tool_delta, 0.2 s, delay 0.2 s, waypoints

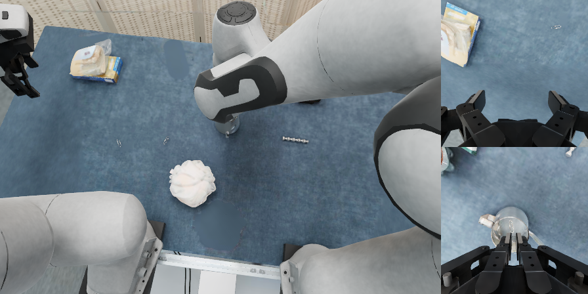R 26 698 395, 0 100 0, 36 0 -93, 7. L -466 595 412, 0 100 0, 27 0 -96, 85. Camera 815, 0 93 36, 100 0 0

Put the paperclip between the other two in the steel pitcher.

R498493502500500496493 L501500500500500499501
